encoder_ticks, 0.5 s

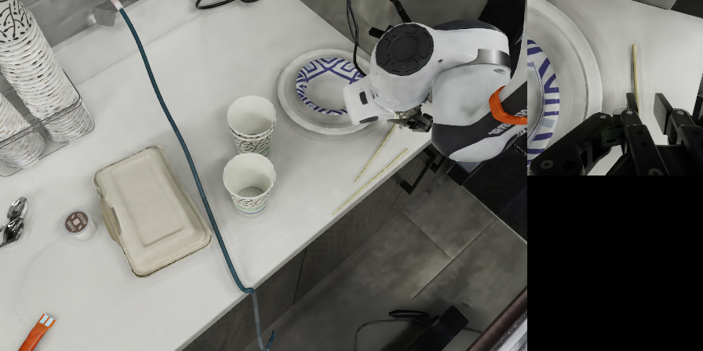R joints 8 21 -18 -140 -58 162 -60, 472 -115 41, 10 -39 -91, -96 -28 2, 23. Camera 238 399 777, 37 -28 -89, -62 -78 -1
2140,2290,1839,453,1390,3890,1363,23

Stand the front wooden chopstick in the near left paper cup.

2139,2338,1818,480,1360,3933,1386,24
